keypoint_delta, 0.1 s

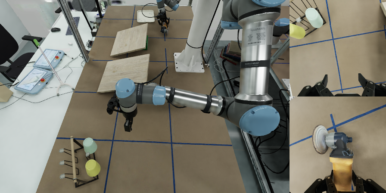R 230 964 1675, 27 95 -16, -90 30 30, 54. L -78 746 350, 1 100 0, 19 0 98, 87. Camera 1000, -1 82 57, 100 1 0

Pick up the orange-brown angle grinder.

R503480500457514513529488488 L507499514490501499503499497
